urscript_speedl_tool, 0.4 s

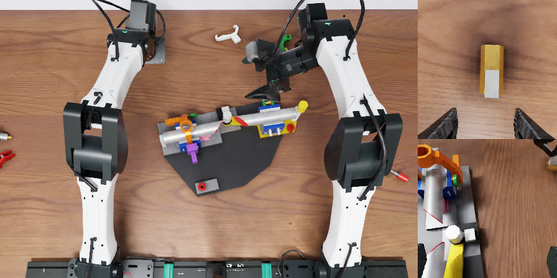R 99 750 411, -80 60 -3, -4 0 100, 94. L -164 843 543, -3 88 48, 100 2 4, 44. Camera 908, 0 95 32, 100 0 0

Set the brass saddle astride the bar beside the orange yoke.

speedl(in_tool([0.000, 0.000, 0.000, 0.00, 0.00, 0.00]), a=5) # right
rq_move(0) # right
speedl(in_tool([0.000, 0.000, 0.031, -0.02, -0.01, 0.02]), a=5) # left
rq_move(136) # left
